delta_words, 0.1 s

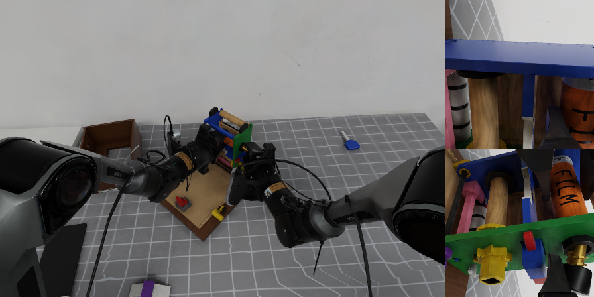R 49 465 393, -31 16 94, 21 -95 23, 37. L -16 465 445, 64 19 74, 12 -98 14, 28. Camera 597, -2 75 66, 100 3 0

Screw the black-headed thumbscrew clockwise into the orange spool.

R right 1 away 1 tipaway 0 close 1 L right 0 tipaway 0 close 28
